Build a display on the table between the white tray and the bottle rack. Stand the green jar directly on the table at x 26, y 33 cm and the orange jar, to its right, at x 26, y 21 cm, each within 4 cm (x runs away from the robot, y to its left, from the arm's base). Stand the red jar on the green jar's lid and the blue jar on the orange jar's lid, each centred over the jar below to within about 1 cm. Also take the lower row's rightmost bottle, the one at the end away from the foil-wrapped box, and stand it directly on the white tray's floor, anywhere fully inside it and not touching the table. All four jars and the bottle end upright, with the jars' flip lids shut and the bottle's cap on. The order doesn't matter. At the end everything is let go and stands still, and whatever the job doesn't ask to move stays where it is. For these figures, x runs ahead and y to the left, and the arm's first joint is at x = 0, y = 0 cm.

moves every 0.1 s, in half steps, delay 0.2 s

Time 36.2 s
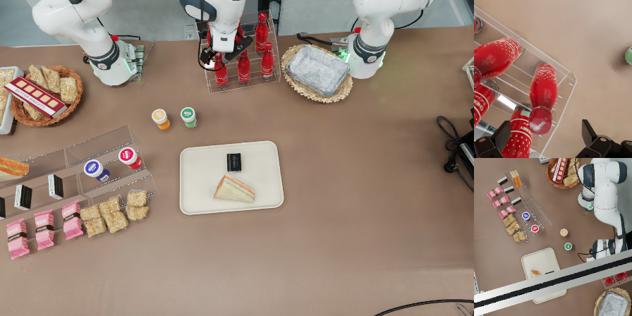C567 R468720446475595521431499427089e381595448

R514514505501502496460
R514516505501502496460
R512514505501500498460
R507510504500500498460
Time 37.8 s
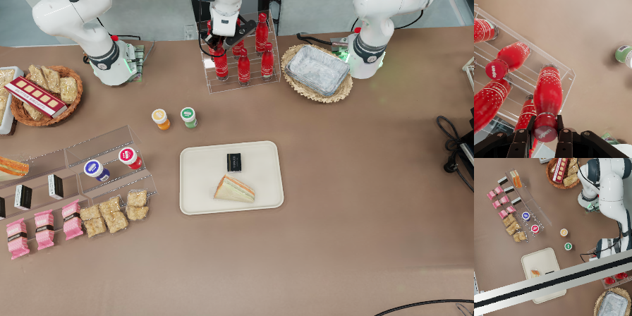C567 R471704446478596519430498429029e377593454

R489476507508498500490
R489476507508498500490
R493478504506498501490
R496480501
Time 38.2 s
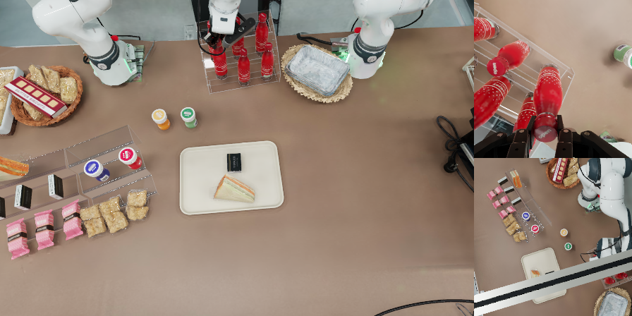C567 R470703446477595521430499428029e376593455

R499488502
R501494504
hold
hold
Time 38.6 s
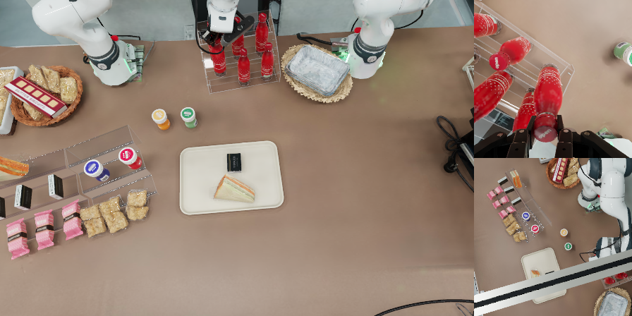C567 R469700446477595522431500428029e375592456

hold
hold
hold
hold
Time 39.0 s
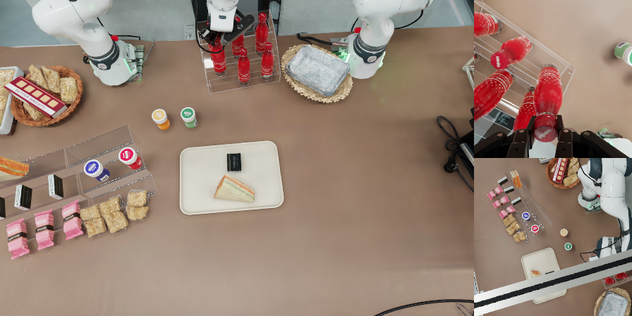C567 R469700446477595522431500428029e375592456

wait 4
R500476500
R500450500
R498422484
R496402468
R492418440
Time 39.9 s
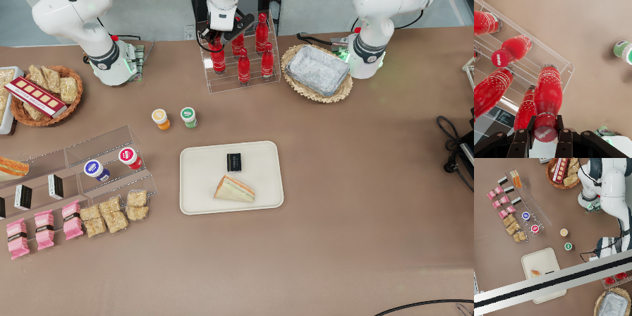C567 R469696446476594523431500428029e375592457

R487442421
R482468408
R484486428
R483498424
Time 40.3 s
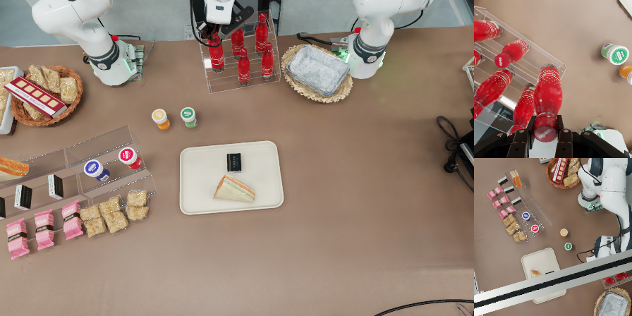C567 R468686437478595523430501429029e373592457

R484506417
R483512405496496501490
R488510418
R491514414
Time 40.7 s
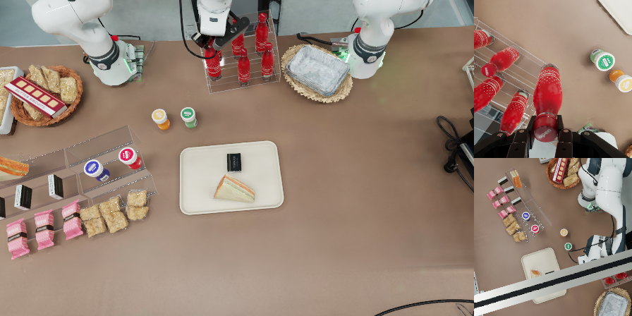C567 R465687427478595523430501429029e373592455

R493516411
R492520401498494500490
R496516417
R495518413
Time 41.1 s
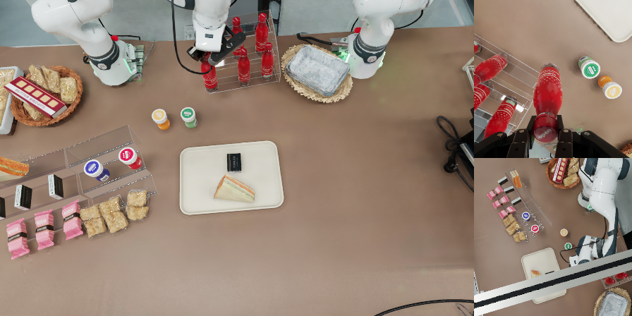C567 R462689415477595523430501429029e374593451

R496520408
R494522399496496499490
R496518415
R497522412
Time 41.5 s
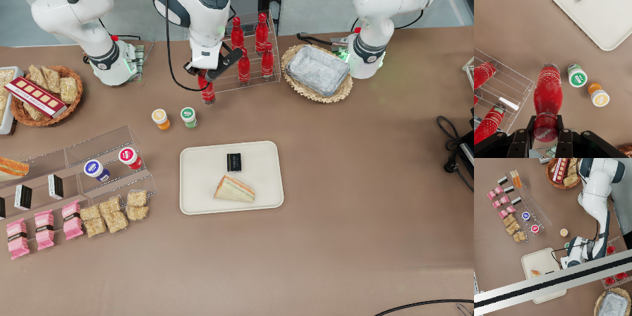C567 R460691404477594524430501429029e376594445

R498524408496496499490
R498528398496496499490
R499524414496496499490
R501528411496496499490
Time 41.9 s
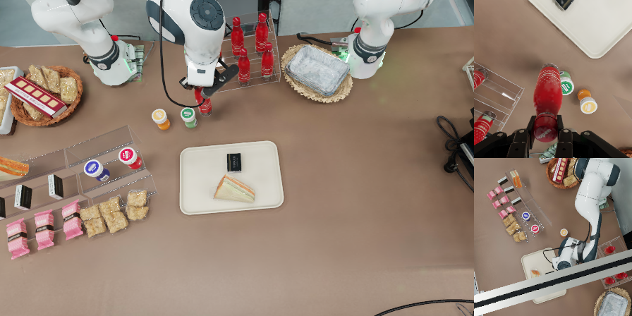C567 R458693393477594524429501429029e377596439

R500532407496494499490
R498536400495494497490
R499532414495494497490
R499536412496496499490
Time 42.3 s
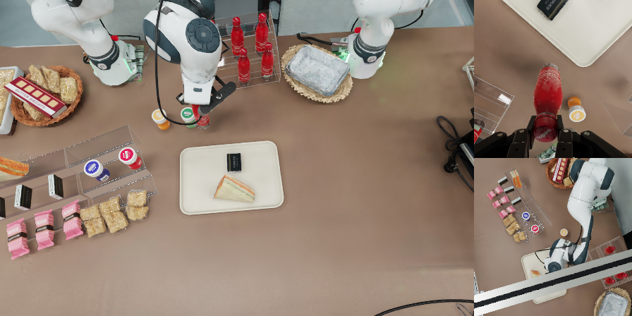C567 R456697381477594524430501429029e378598432

R498540410496496499490
R499546403496496499490
R502542417496494499490
R503552419496494499490
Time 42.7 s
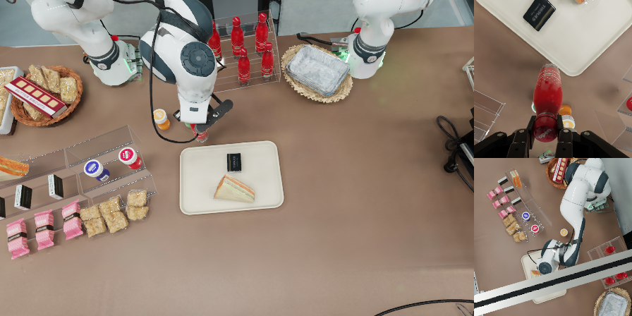C567 R454701370478594524429501429029e379602426

R504558423496494499490
R502562425494494499490
R503552437494496499490
R504552450494496499490
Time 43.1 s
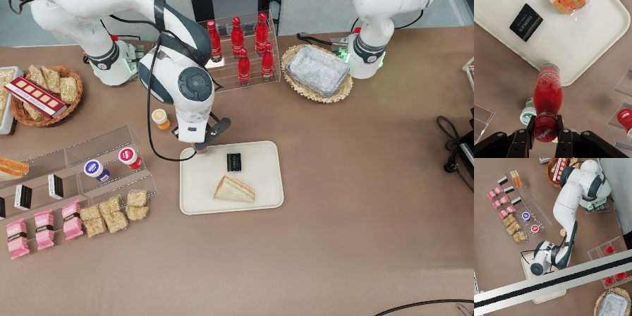C567 R452708361478594524429502429029e381606419

R507548461494494499490
R507546469494494501490
R505542472494494501490
R506538474494494501490
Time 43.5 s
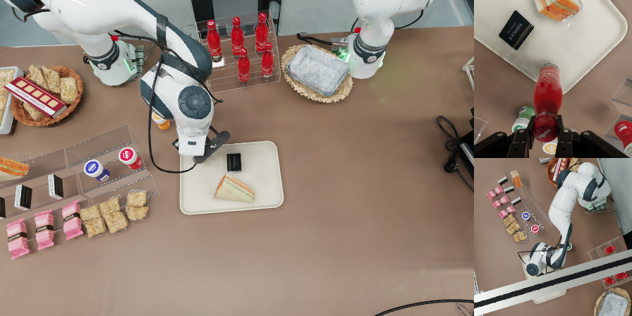C567 R452714357478594525429502429029e382609415

R506528476494494499490
R507526478494494499490
R505526480494494499490
R503528481492494502490
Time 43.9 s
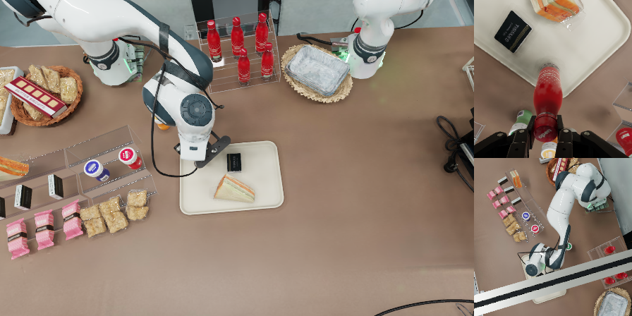C567 R452718356478594525429503429029e383611413

R504530483492494502490
R504528483492494502490
R504522484492494502490
R502516485492496502490
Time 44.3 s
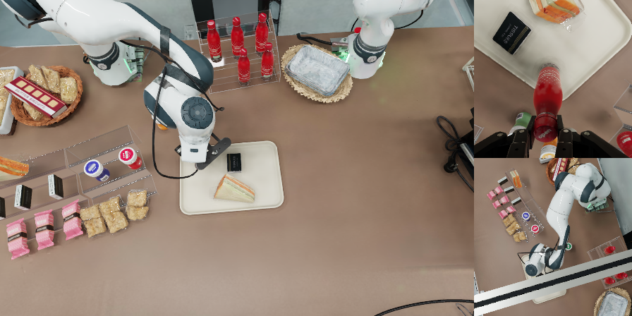C567 R452720356478594525429503429029e383611412

R502514485492496502490
R502512485492496502490
R504512484492496502490
R503510489494496501490
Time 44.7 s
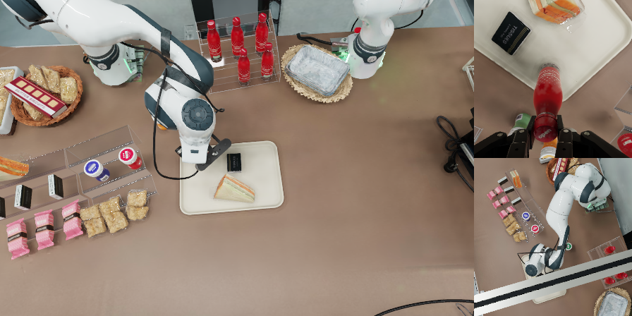C567 R452721355478594525430502429029e383612412

R503508495
R501504498
hold
hold
